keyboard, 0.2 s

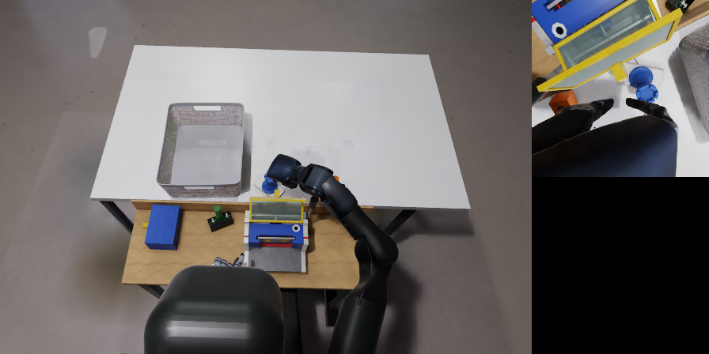R 64 970 506, 1 100 8, -88 -3 48, 14, tips -17 99 164, -18 133 177, -22 93 113, -40 97 114, -58 100 109. L -56 1061 292, 38 30 87, 39 -91 14, 26, tips -11 110 156, -12 161 164, 3 107 105, 22 112 108, 41 115 108. Camera 1141, 2 88 48, 100 -2 0

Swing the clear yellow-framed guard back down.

R> a18 f1 s2 k2 q3 x14 thumb 0 2 -1 index 0 -3 -1 L> z5
